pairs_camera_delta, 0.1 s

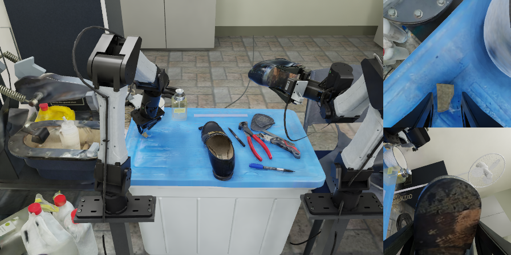R 264 -153 1026, -85 -37 37, 21 -89 -40, 64. L -169 4 1178, -25 63 74, 70 -41 58, 32. Camera 702, 0 -82 -57

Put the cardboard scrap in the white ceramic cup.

R: position x=+0 y=+0 z=+0 rotation rx=-0.1 ry=+0.0 rz=+0.0 grip=-40 | L: position x=-1 y=+13 z=+3 rotation rx=-1.1 ry=+0.0 rz=+0.0 grip=+1
